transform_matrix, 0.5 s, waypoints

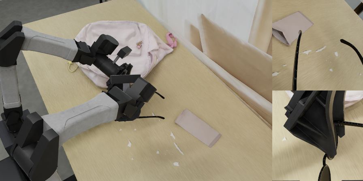R 322 -74 155, 26 71 -66, 90 -43 -10, 8. L 391 8 132, 37 -81 -45, -65 -57 50, 58. Camera 12 -621 940, 38 57 -73, 83 -56 -1
right matrix: 0.353 0.898 0.264 0.322 0.564 -0.429 0.706 -0.074 0.747 -0.100 -0.657 0.155; gripper: 0.008
left matrix: 0.665 -0.650 0.367 0.391 -0.109 -0.571 -0.813 0.008 0.739 0.501 -0.451 0.132; gripper: 0.058

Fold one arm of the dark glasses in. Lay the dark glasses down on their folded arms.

right matrix: 0.309 0.894 0.325 0.332 0.602 -0.448 0.661 -0.109 0.737 -0.009 -0.676 0.147; gripper: 0.000
left matrix: 0.630 -0.655 0.417 0.402 -0.120 -0.612 -0.781 0.025 0.767 0.442 -0.465 0.129; gripper: 0.043
